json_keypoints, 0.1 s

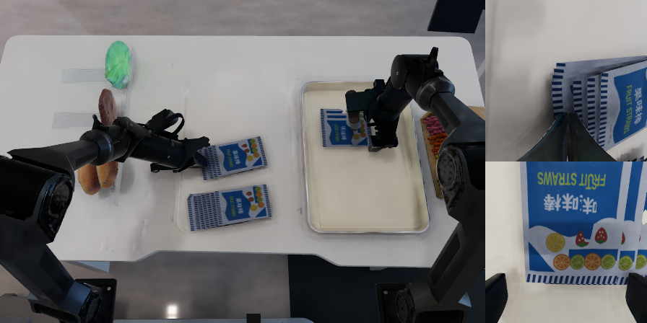R 377 -271 33, -3 6 -100, 100 2 -3, 85. L 301 107 19, 12 -56 -82, 18 -80 57, 0. Camera -25 -1 857, 36 2 -93, 1 -100 -1
{"right": {"points": [381.2, -278.2, 153.2, 324.8, -272.5, 35.0, 430.2, -270.2, 31.8]}, "left": {"points": [286.6, 173.8, 116.9, 303.1, 98.6, 24.4, 299.6, 114.6, 12.9]}}

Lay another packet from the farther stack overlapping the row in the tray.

{"right": {"points": [374.2, -240.3, 175.7, 318.0, -234.7, 57.3, 423.9, -228.5, 54.9]}, "left": {"points": [285.5, 172.0, 116.2, 300.2, 98.3, 22.1, 296.8, 114.5, 11.0]}}
